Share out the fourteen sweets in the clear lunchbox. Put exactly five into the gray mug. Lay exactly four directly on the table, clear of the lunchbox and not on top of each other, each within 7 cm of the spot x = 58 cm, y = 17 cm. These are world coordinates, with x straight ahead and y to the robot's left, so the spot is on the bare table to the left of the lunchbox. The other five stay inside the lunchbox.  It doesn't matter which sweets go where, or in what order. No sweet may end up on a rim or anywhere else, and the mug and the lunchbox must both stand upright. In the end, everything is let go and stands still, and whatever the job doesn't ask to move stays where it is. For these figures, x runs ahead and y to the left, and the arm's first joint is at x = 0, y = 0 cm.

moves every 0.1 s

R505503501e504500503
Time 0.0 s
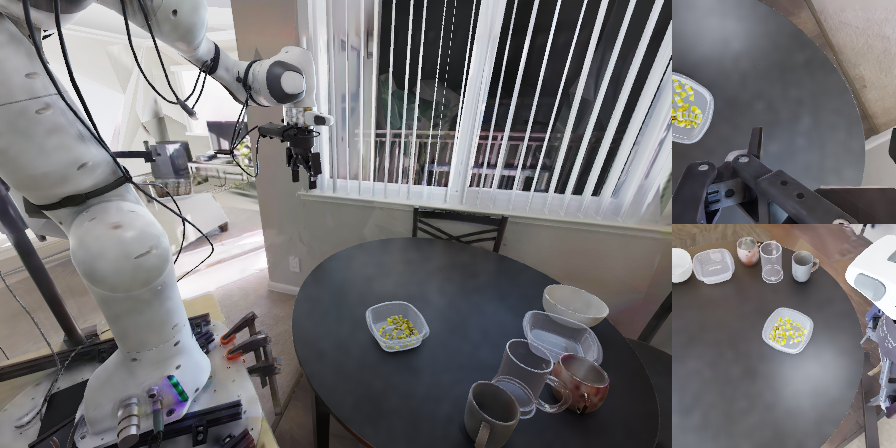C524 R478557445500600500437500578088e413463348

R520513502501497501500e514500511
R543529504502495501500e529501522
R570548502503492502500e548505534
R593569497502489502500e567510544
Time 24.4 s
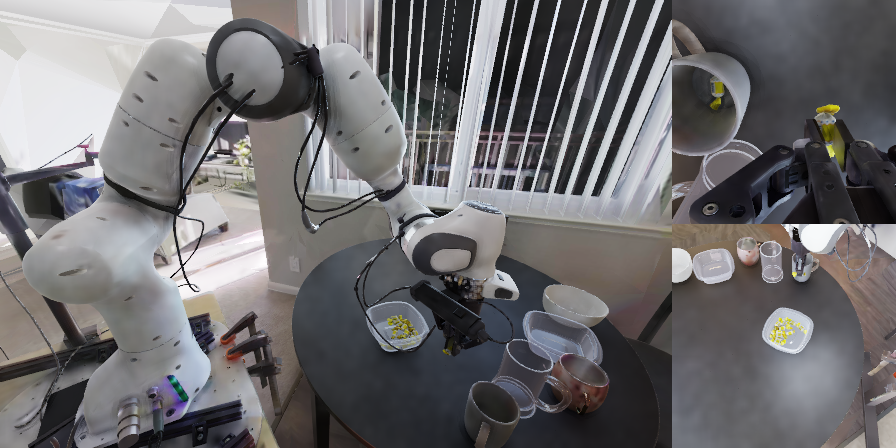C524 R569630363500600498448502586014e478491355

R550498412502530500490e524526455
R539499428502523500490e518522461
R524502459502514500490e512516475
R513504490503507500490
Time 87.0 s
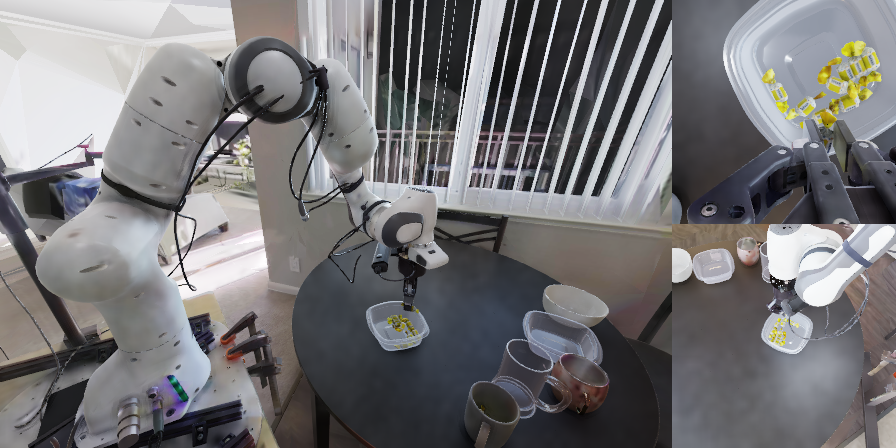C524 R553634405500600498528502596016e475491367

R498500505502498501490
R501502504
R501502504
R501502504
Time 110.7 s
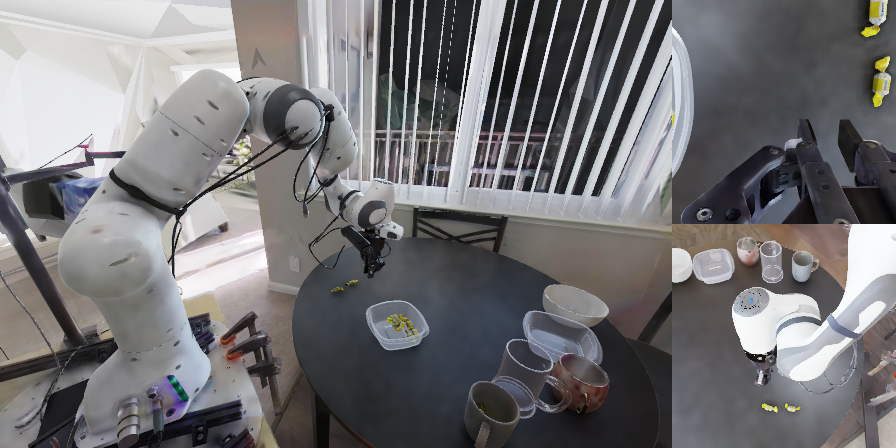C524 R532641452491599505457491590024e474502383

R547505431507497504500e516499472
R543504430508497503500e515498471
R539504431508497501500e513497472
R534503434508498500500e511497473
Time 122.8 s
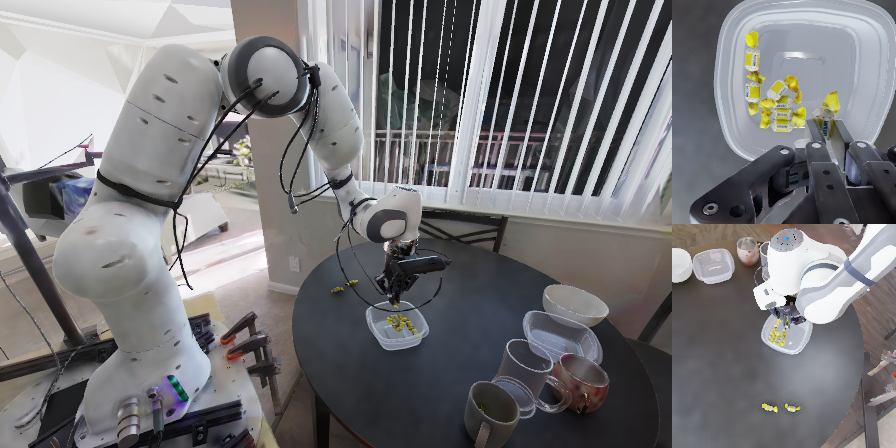C524 R546635412500600498404499473013e470490374

R475501524502522499490
R481501517502518499490
R478501522502519498490
R476502526502522498490
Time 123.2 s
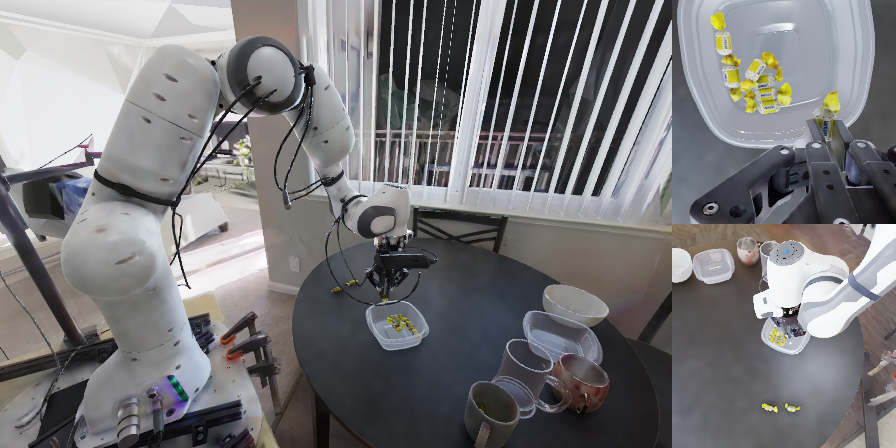C524 R538636420499600498400499494013e467489378

R481502520502518498490
R478502524502519498490
R476503527502522498490
R482502520502518498490
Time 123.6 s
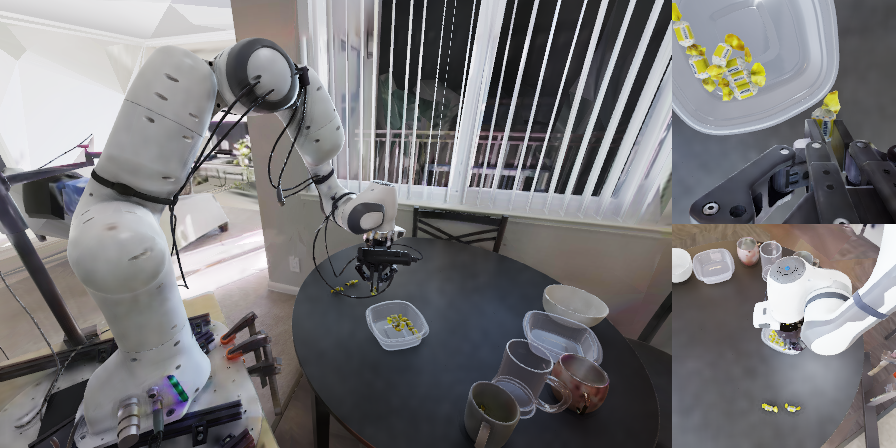C524 R531636428499600498401499513013e463489383

R479502524502519498490
R477503526502522498490
R483502519501518498490
R480503523501519498490
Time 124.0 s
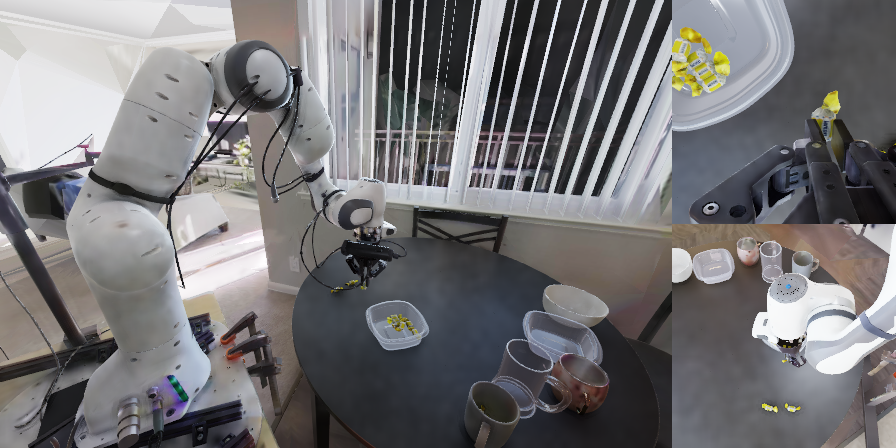C524 R526636435499600498404499529013e460489387

R478504526502522498490
R483504520502518498490
R480505523502519498490
R479507526501522498490
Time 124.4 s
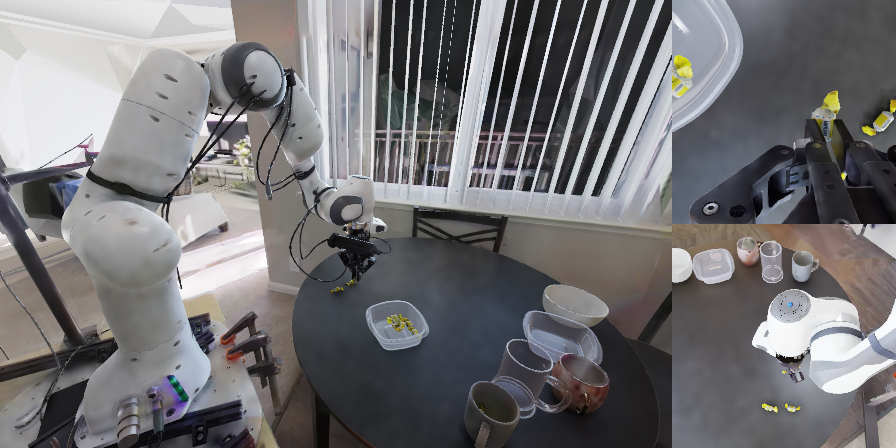C524 R518636444499600498413500549013e455489391

R485507520501518498490
R483513523501519498490
R483520526502522498490
R488534524502518498490
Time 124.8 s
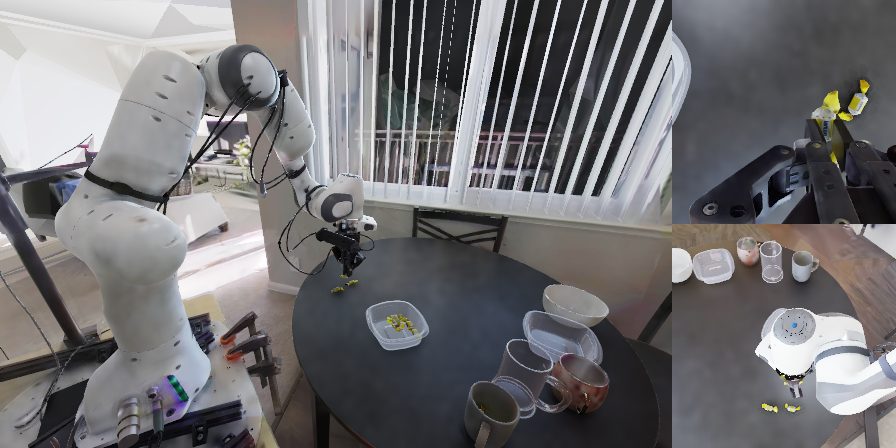C524 R511637450499600498424500565013e451490395

R494546522501512498490
R501542515501507498490
R507544510501504498490
R510544508502503499490
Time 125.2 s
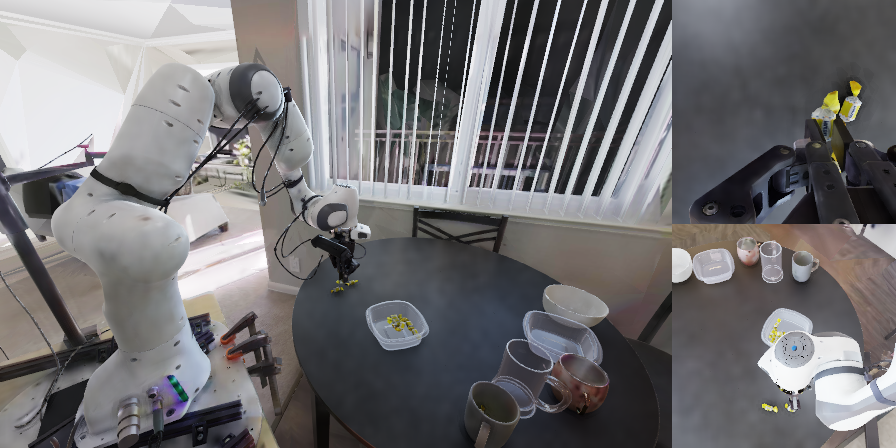C524 R508647454499600497429501570013e452497401

R509541507502502499490
R507539506502501499490
R505533505503501499490
R503527504503501499490
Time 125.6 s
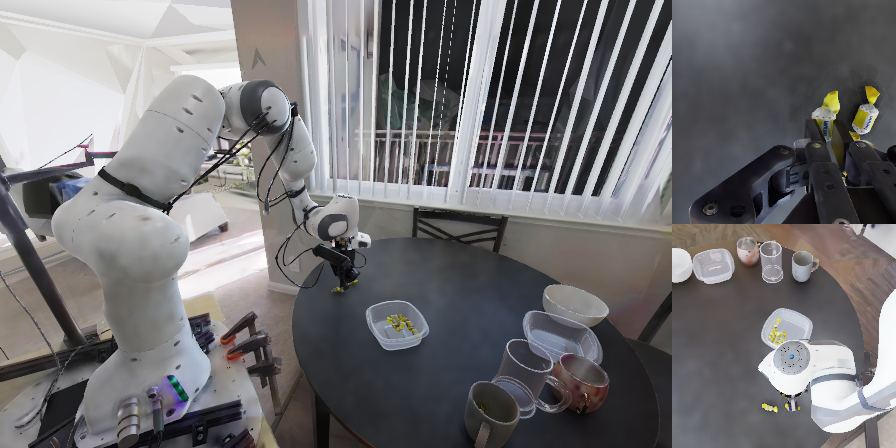C524 R509655454500600497429502570013e454502404

R503520504503501499490
R504514504503501500490
R504511505503501500514
R504510504503501500514
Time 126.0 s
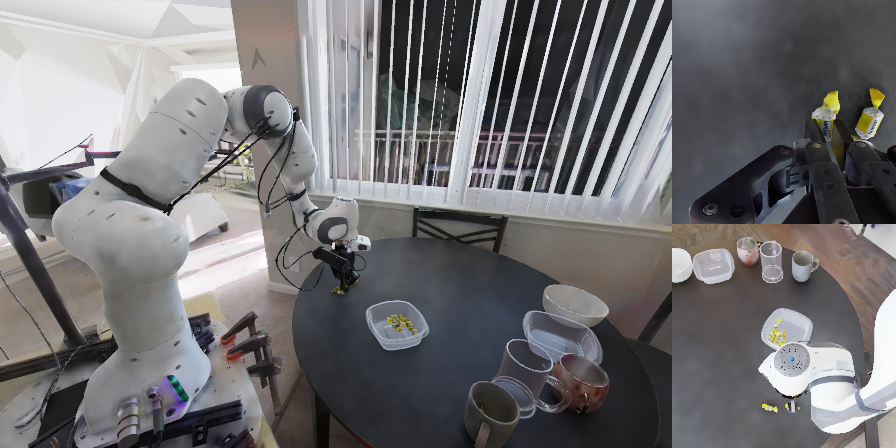C524 R509657454500600497429502571016e455504405

R503510504503501500514
R502510503503501500507
R498505497
R493500490
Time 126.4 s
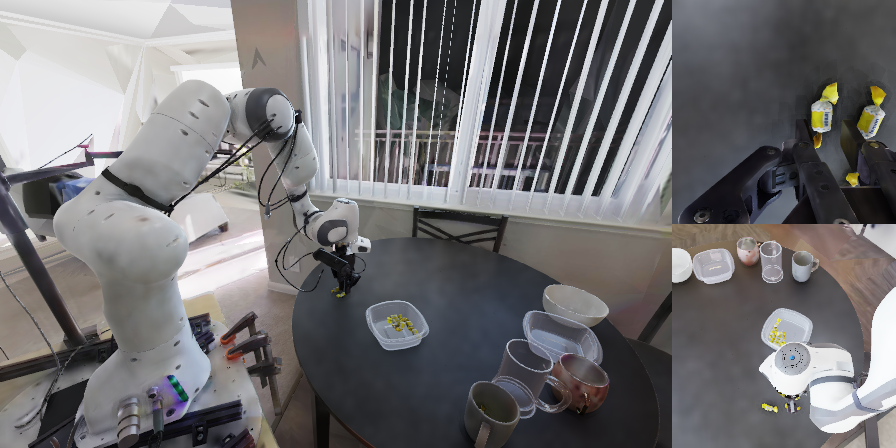C524 R509659454500600499430501572027e455505405

R492483489
R491467490
R492453492
R493443493
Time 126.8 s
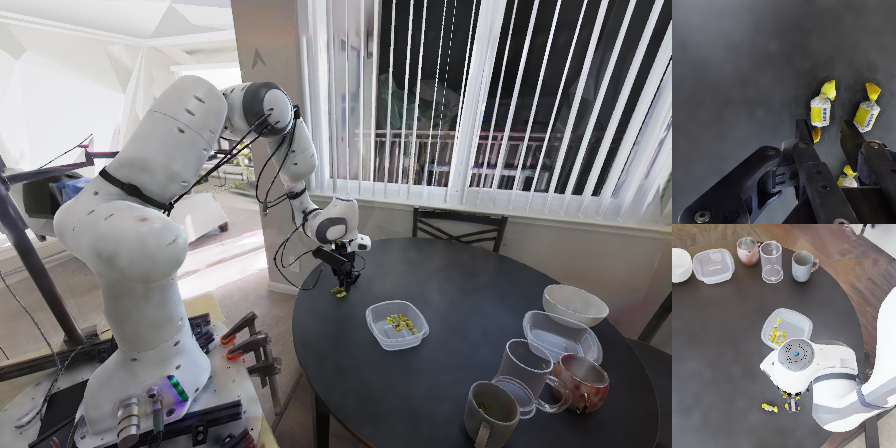C524 R509654455501600501431500572027e454501403

R492440490
R490440488498498501500
R489456486497498501500
R488471485497498501500
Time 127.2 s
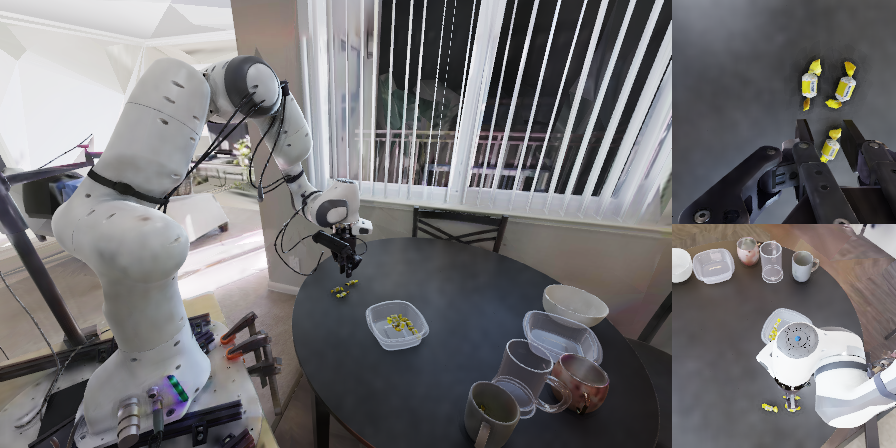C524 R510640455501600502430499572027e451493398

R490486487497499501500
R493496489496499501500
R496499492496499501500
R498501495497499501500
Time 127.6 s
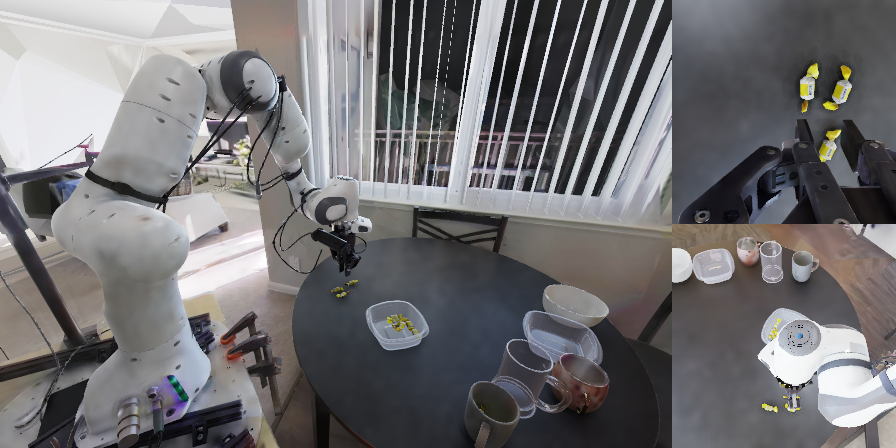C524 R509639455500600502430499572027e450491397

R501502498497499500500
R501502498497499500500
R501501498497499500500
R500500497497499500500
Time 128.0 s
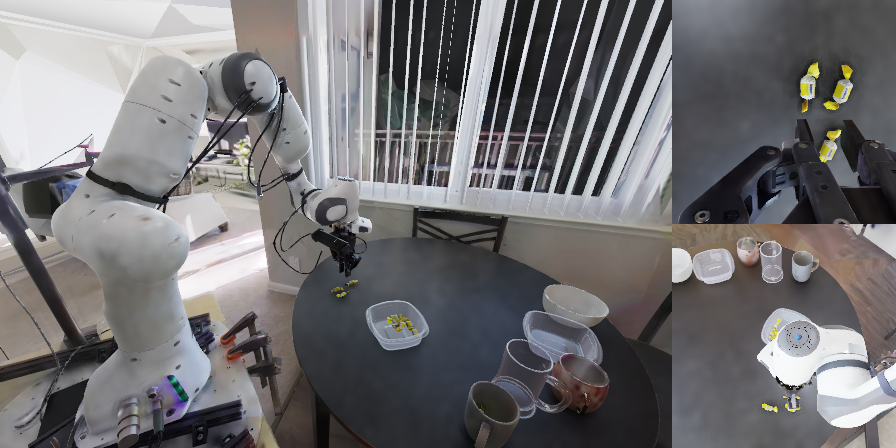C524 R509640455500600502430499572027e450492397

R500499496497499500500
R499499496497499500500
R499499496497499500500
R499499497
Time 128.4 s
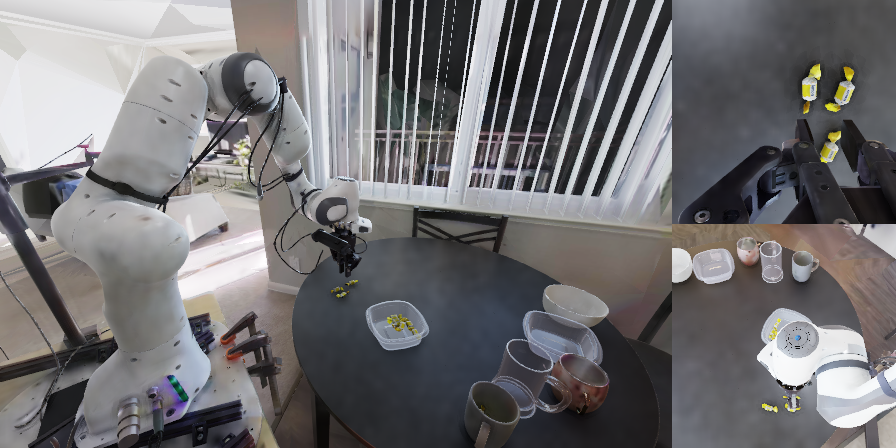C524 R509640455500600501429500571027e450492398

R499499498
hold
hold
hold
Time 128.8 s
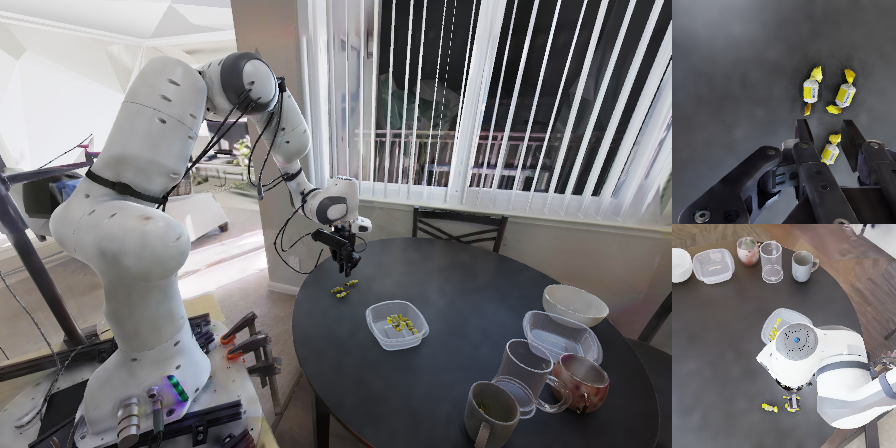C524 R509640454500600499429501571027e449492398

hold
R506500496500499500500e504501498
R521502487500496500500e514503494
R541505472500491501500e528506486
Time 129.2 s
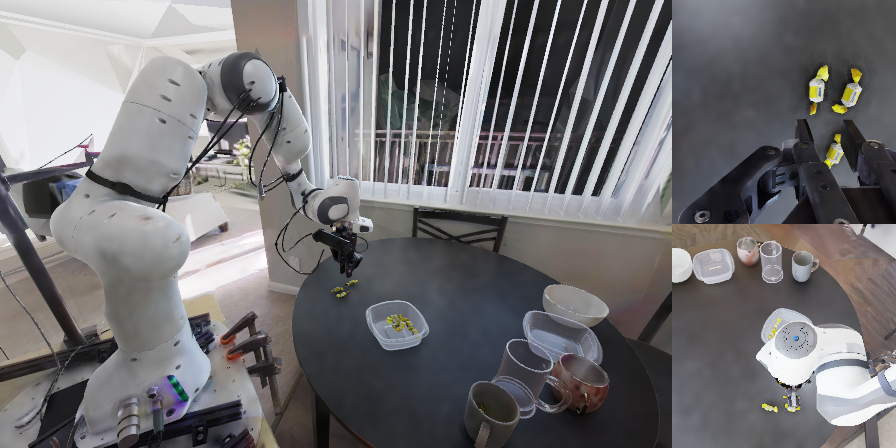C524 R510639453501600499429502571027e450492398

R563508455500485501500e543510477
R579511440501481502500e555513467
R585512430501479502500e560515458
R582512427502478502500e558516453
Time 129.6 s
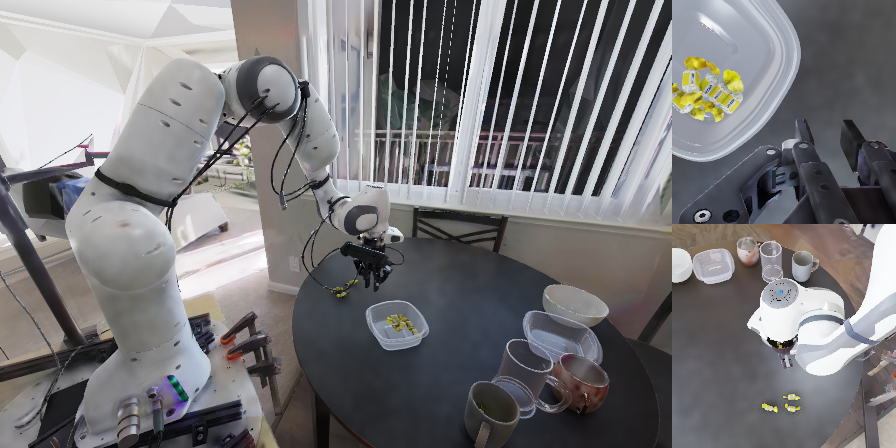C524 R535642432501600496418503557027e464495389

R571511431503479502500e550516453
R555509444504482502500e540514458
R536506465503486501500e527510469
R517504489503490501500e515507483
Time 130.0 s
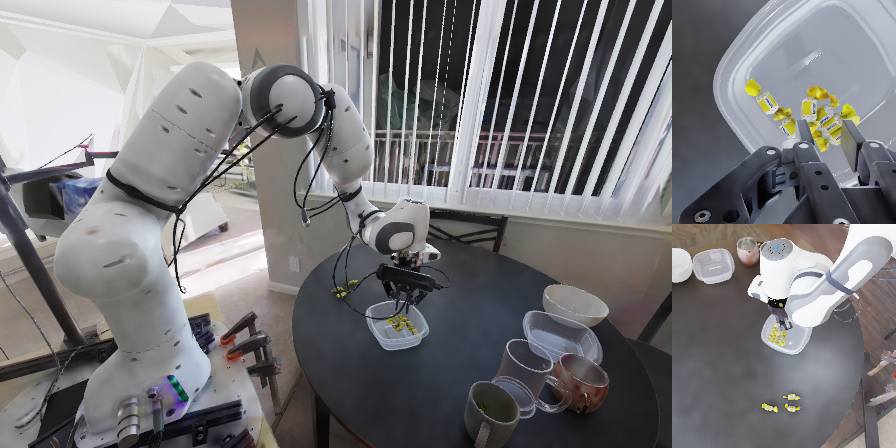C524 R553644411501600497411502545027e476498377

R505502506503493501500
R498501513503495501500
R497500512503496501500
R499500508502497501500
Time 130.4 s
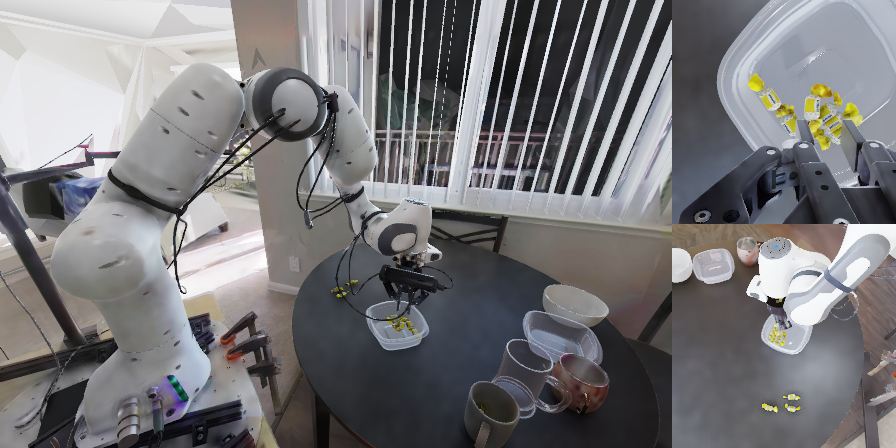C524 R554644413500600498409501542027e477499376

R500500505502498500500
R501500503
R500500502
hold
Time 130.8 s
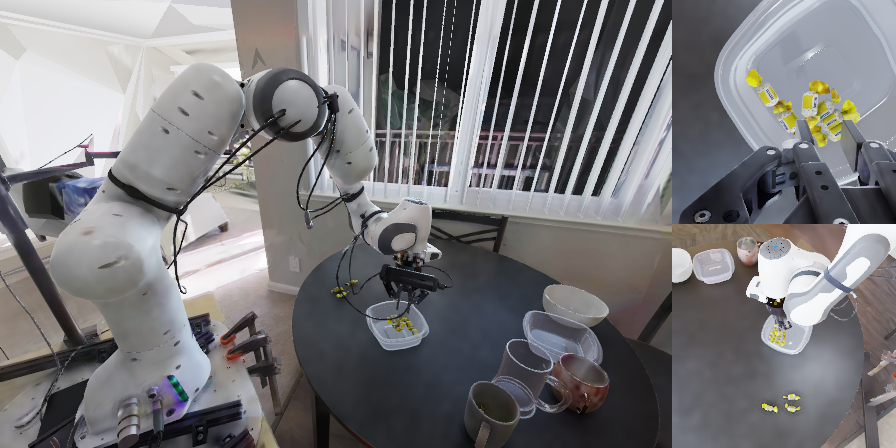C524 R553644413500600499408501540027e477499375

hold
hold
hold
hold
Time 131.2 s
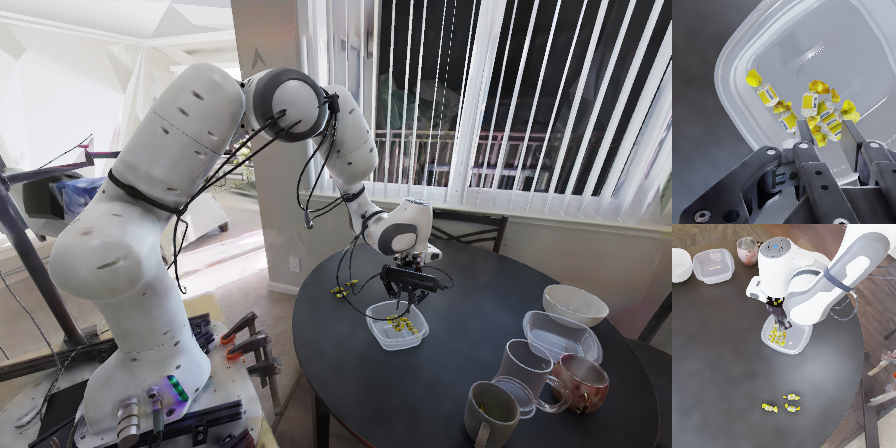C524 R553644413500600499409500540027e478499375

hold
hold
hold
hold
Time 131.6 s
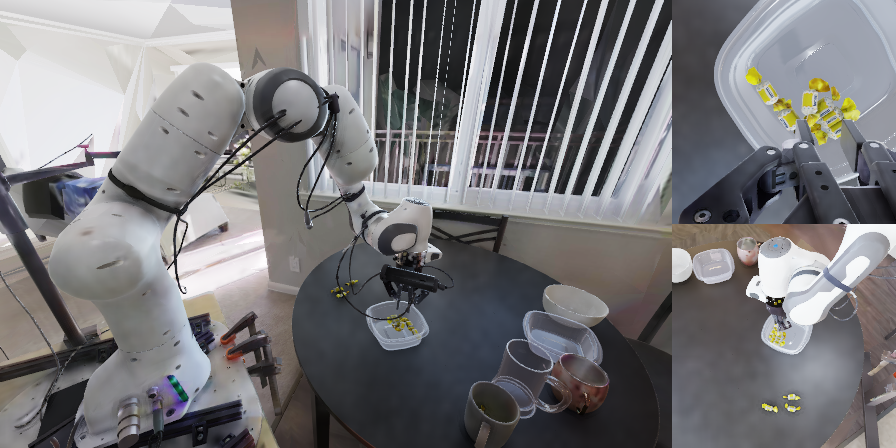C524 R554644414500600500409500541027e478499375

hold
hold
hold
R499514497499492498507
R498527494499484496507
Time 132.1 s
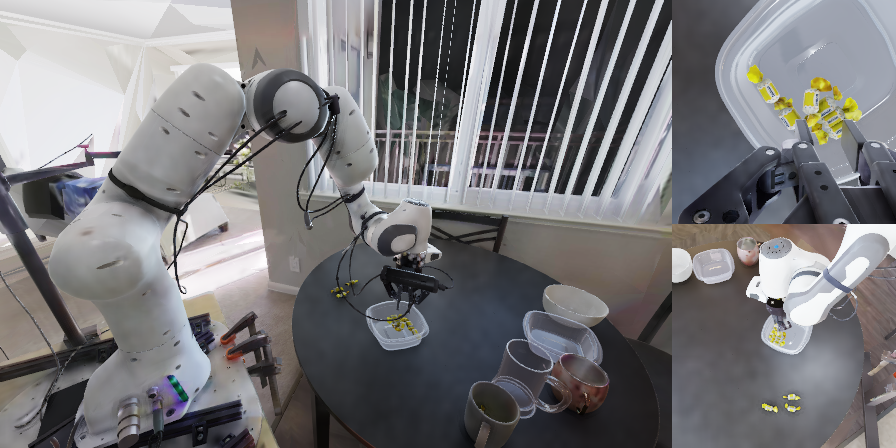C524 R554645414501600500407501537031e478500375

R496536491498478495505
R495539489497475494500
R496530490497482496500
R498519492498489497500
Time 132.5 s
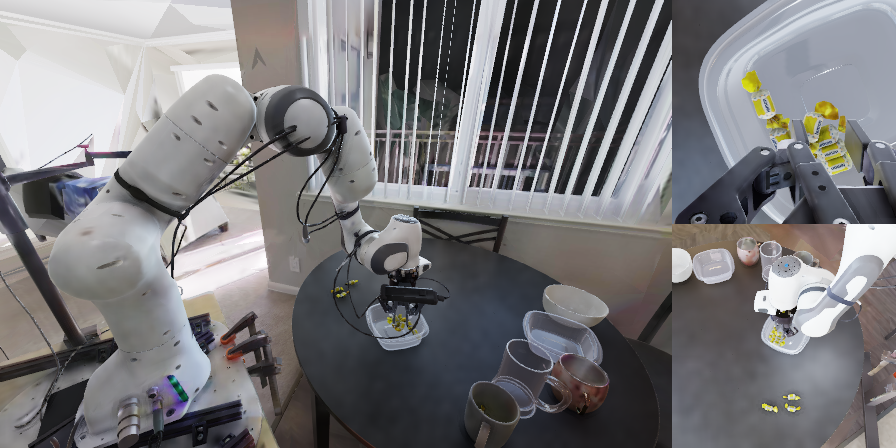C524 R552657412506600500402506518033e481505377

R501507494498495498500
R502500495498497499500
R503497496
R503496496
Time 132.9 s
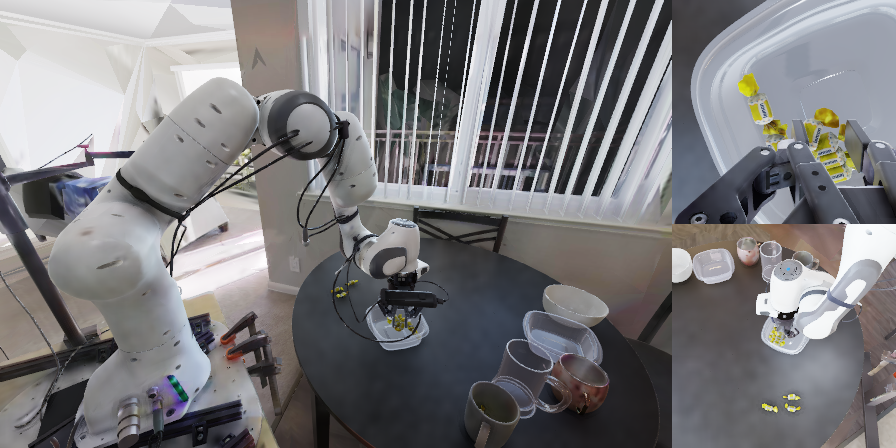C524 R552658412506600500401506516033e482506377

R503496496
R503496496
R503500497
R502505498
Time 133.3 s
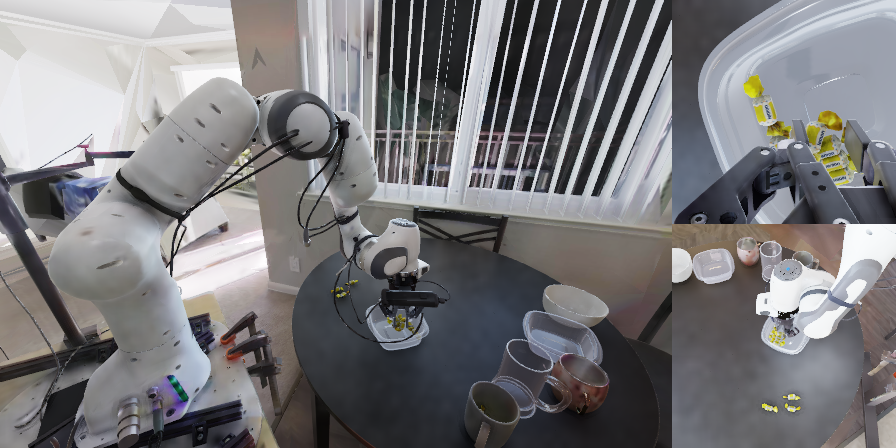C524 R552658411507600499401507514033e482507377

R501509499
R500513500
R500514500
R501513501
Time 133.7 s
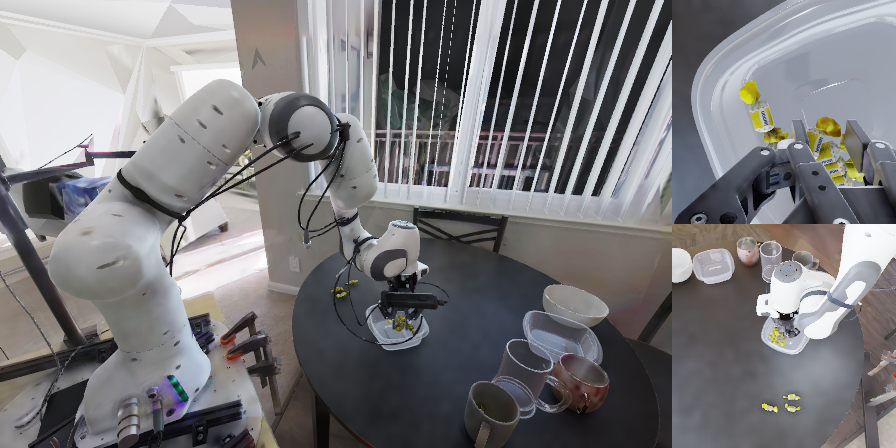C524 R552660411506600498401507513033e482507377

R502511501
R503508501
R503507502500501499466
R503506502500501499466
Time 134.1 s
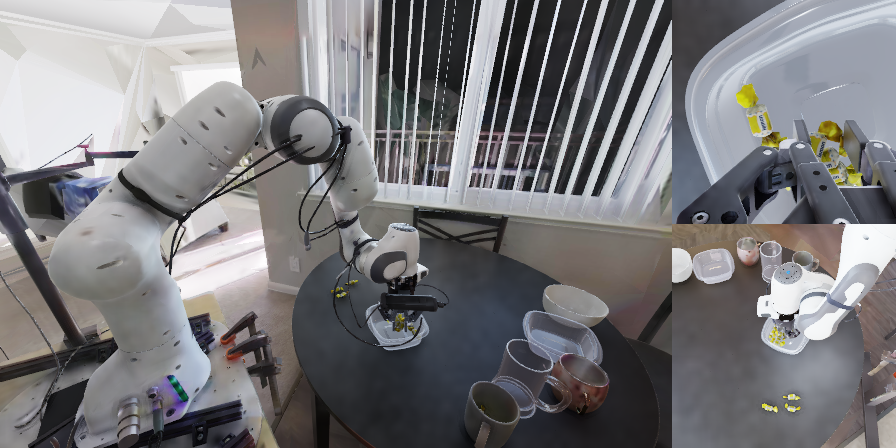C524 R551661410506600498401507513026e483508377

R503505502500501499469
R503505502500501499479
R497501499500501499484
R491497496500501499484
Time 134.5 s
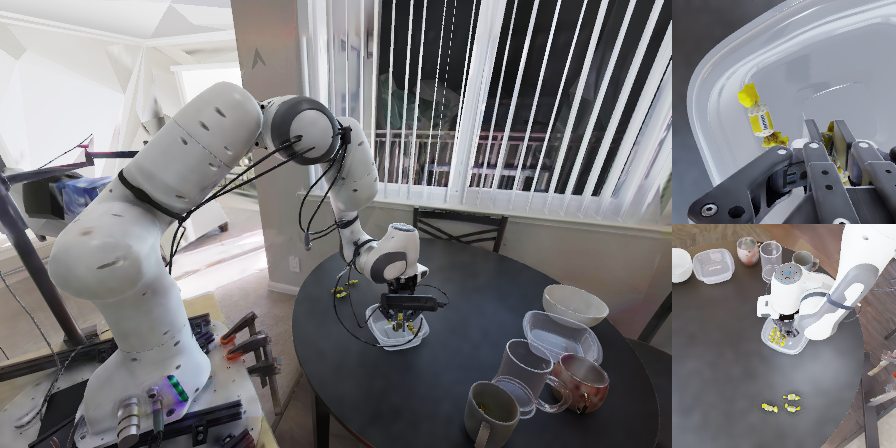C524 R552661411507600499401507513016e483508377

R488483496500501500484
R486468495
R486448496500501502490
R487430497500501504490
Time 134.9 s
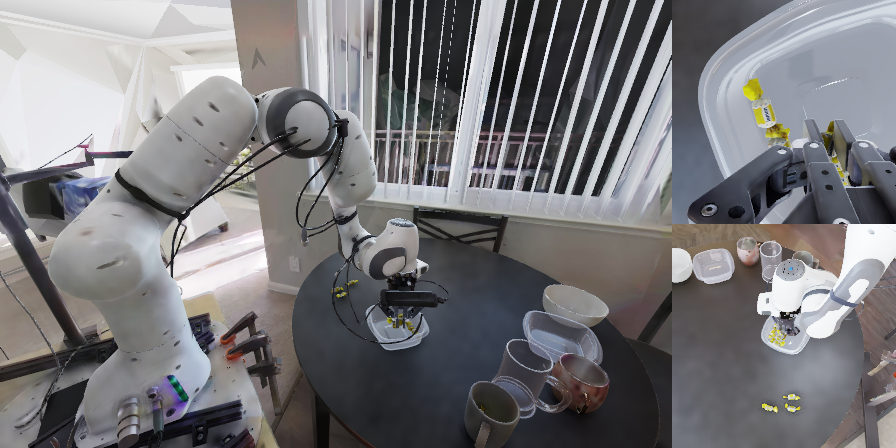C524 R552656411508600499401508513016e481504376

R485420496500501507490
R484415495501501509490
R482437494501501508490
R482461494501500506490
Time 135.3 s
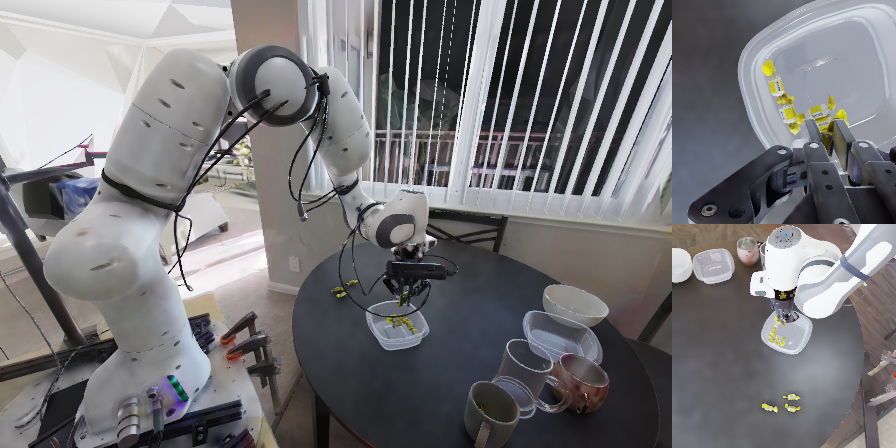C524 R553636411505600499401505515016e474493371

R483485496501500505490
R485500500501500505490
R489504502501500505490
R493505503501500504490
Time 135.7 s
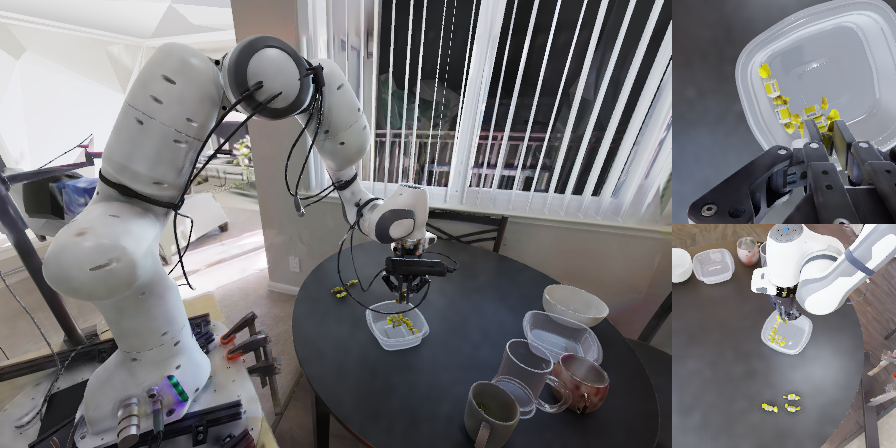C524 R552633410504600499401504515016e473490370

R497505504501500504490
R498503504501500504490
R498502504501500503490
R497501504501499503490
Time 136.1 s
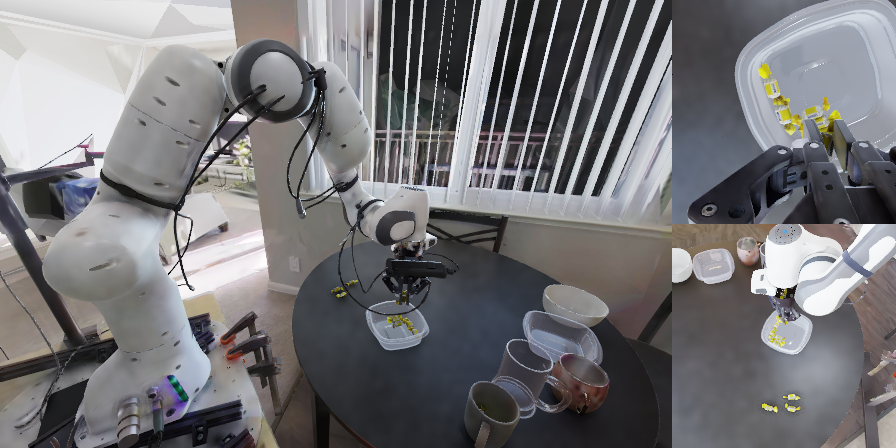C524 R552635410503600499401503515016e473491370

R496500503501499503490
R496499503501499503490
R495499503501500503490
R496499503501500503490
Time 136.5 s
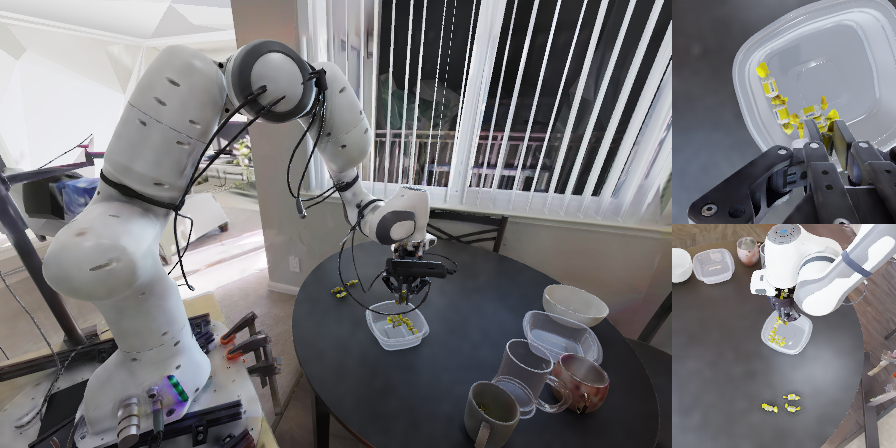C524 R552635411502600499401502514016e473491370

R497499502
hold
hold
hold
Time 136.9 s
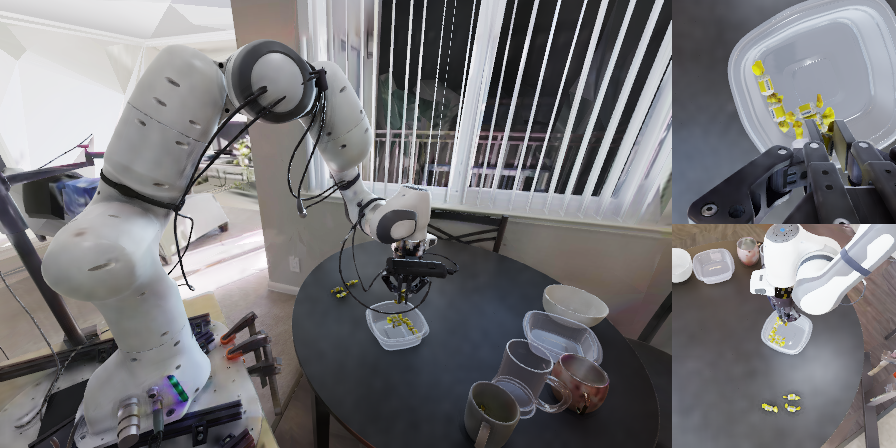C524 R551634411501600499401501514016e474491370

hold
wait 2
R494501510500502500490
R488502520500505500490
R482503532500507500490
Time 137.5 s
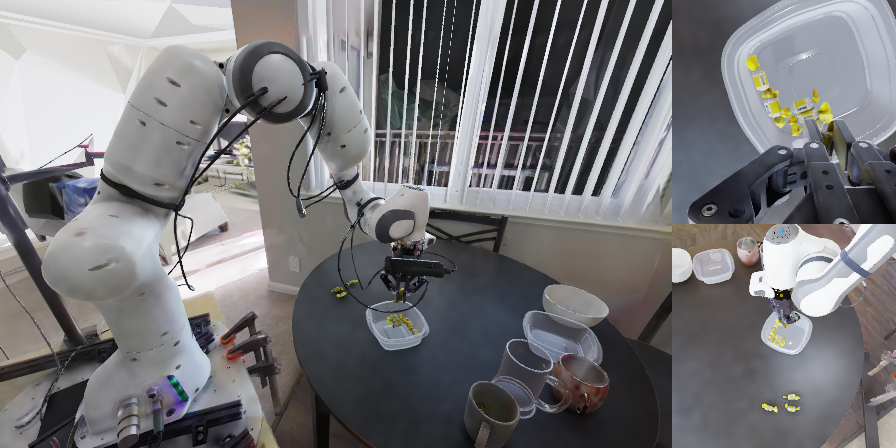C524 R549635414500600500401500516015e473491371

R477504540500510500490
R477504540499510499490
R477504540499511499490
R479504539499511499490
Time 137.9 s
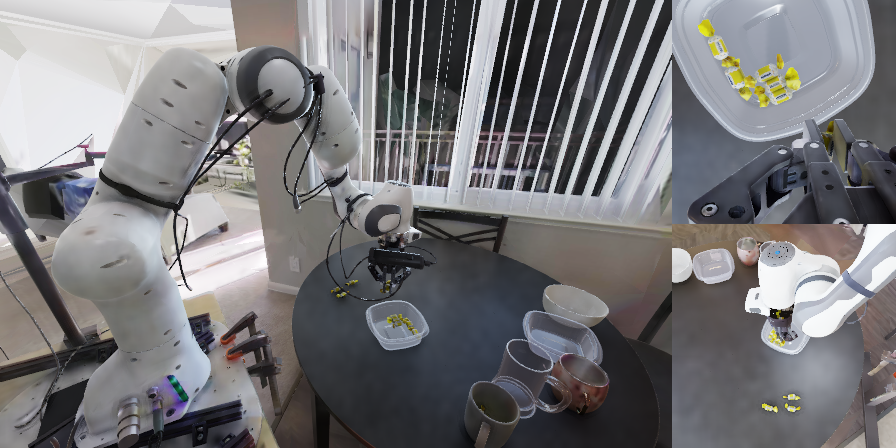C524 R541636426499600500403499523015e471492376

R481504539499512498490
R482504539499512498490
R481505539499512498490
R482505538499512498490
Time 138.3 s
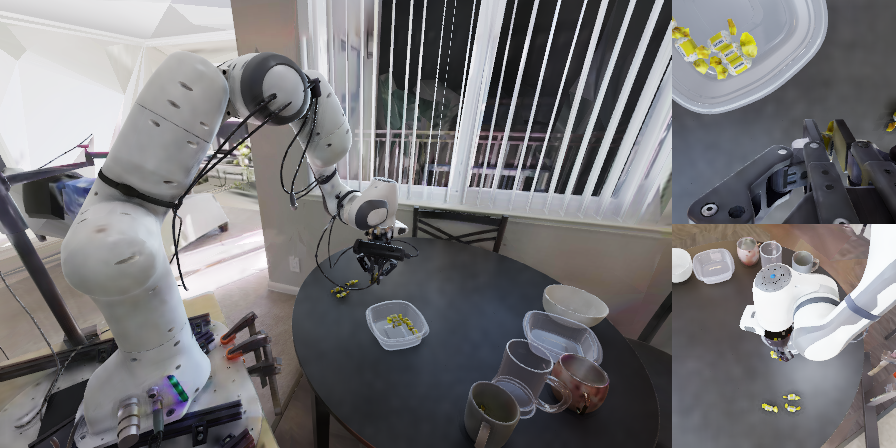C524 R534636437498600501405498532015e468493381

R482506538499512498490
R483506538498512498490
R483507538498512498490
R484512538498512498490
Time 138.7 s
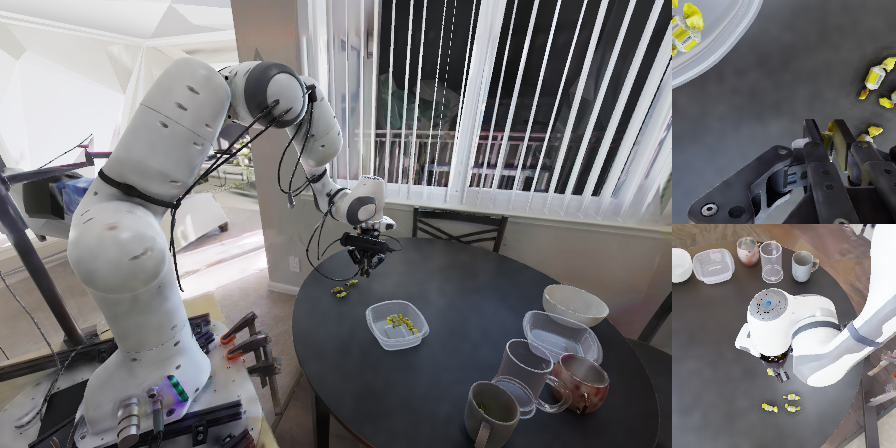C524 R526638451499600501409498542015e465495388

R484517537498512498490
R488518530498511498490
R495528522498508498490
R500536516499506498490
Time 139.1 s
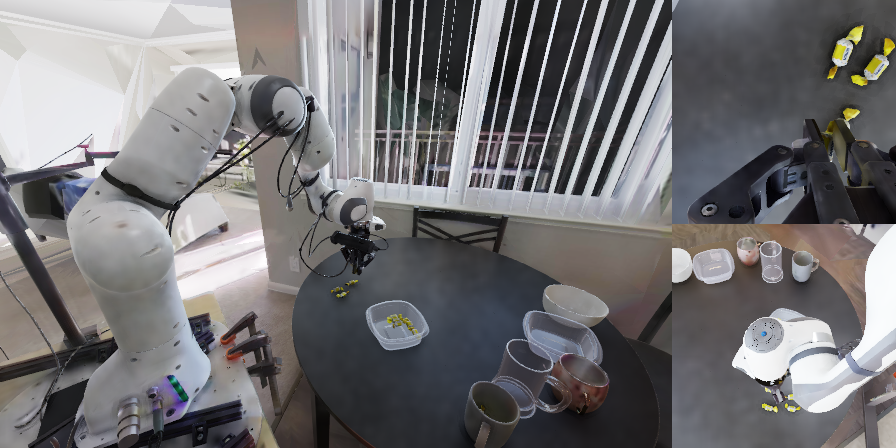C524 R520643461498600500413498549015e464500394

R506541509499505498490
R509544507499504497490
R510539505500503497490
R509533505500502496490
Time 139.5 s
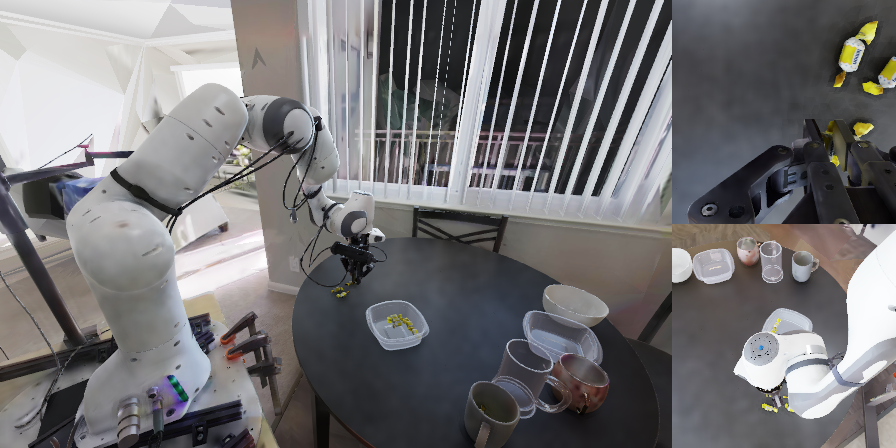C524 R520655462497600499414498550015e467509398

R507524504501502496490
R506517503501502496490
R505509502500502496490
R505504502500502496490
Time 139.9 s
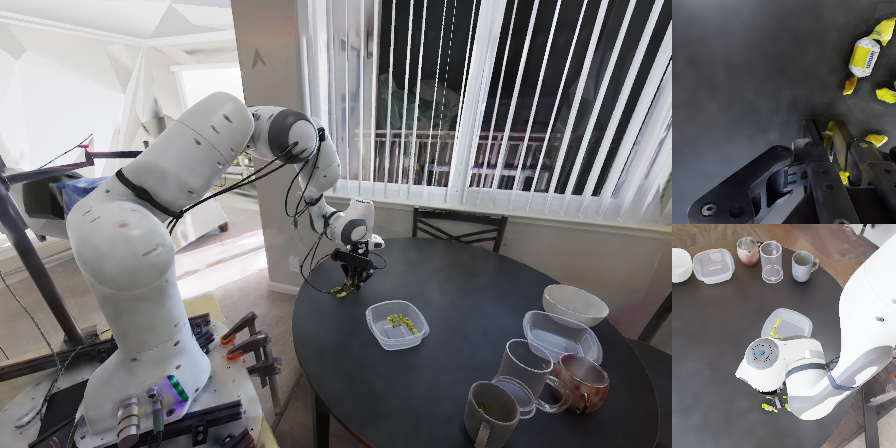C524 R520660462497600499414498551015e468513400

R506501502500502496514
R505501502500502496509
R505501501500502496509
R505501501500502496500
